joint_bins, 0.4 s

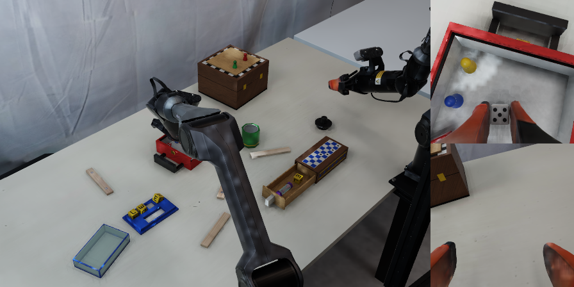R joints -30 94 -15 -31 -49 23, 322 -388 106, 89 -8 -45, -19 -96 -20, 71. L joints -10 143 -113 -32 50 67, 501 40 30, 19 -46 -86, -93 -38 0, 15. Camera -301 715 870, 56 -54 -63, -70 -72 0

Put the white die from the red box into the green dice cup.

128 128 128 128 128 128 182 124 110 119 136 147 113 0
